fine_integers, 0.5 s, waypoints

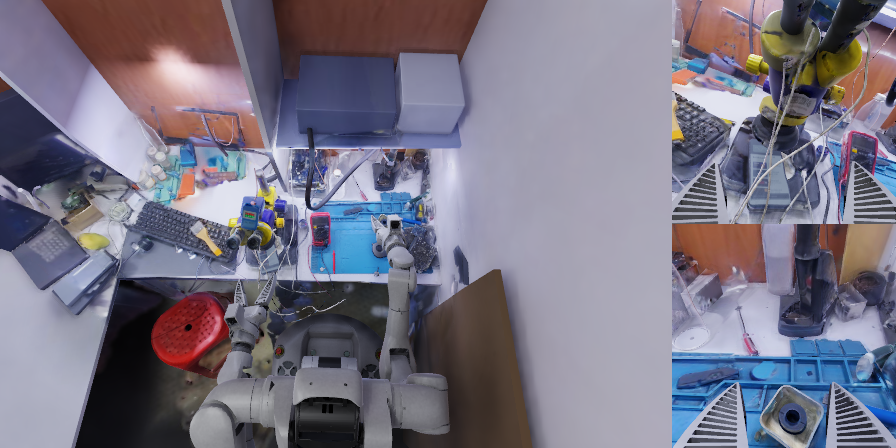R 640 -198 77, 79 7 -61, 9 -100 0, 84. L 342 258 177, 93 0 -37, 13 -94 32, 119. Camera 58 -6 1338, 40 0 -92, 4 -100 1
63987,-19753,7744,-27800,-1216,-13647,8380,34245,25818,17688,24081,4334,16433,11906

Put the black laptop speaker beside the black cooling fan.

64379,-19539,8944,-27842,-1229,-13736,11113,34244,25818,17688,24081,4334,16433,11901
